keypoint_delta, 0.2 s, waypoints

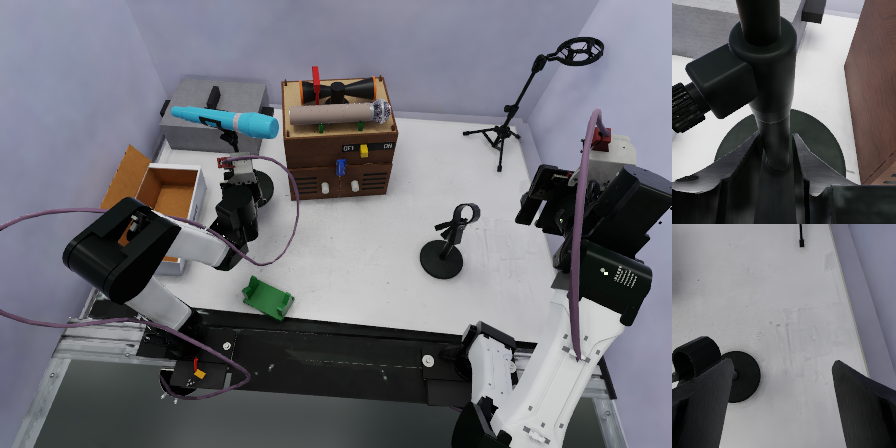R 376 506 371, 20 39 90, 98 -1 -22, 67. L -202 708 578, -15 5 99, 99 -3 15, 17. Camera 849, 2 85 53, 100 -2 0

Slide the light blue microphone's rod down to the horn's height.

R503501506494494503503496501 L492515542447519491482517491
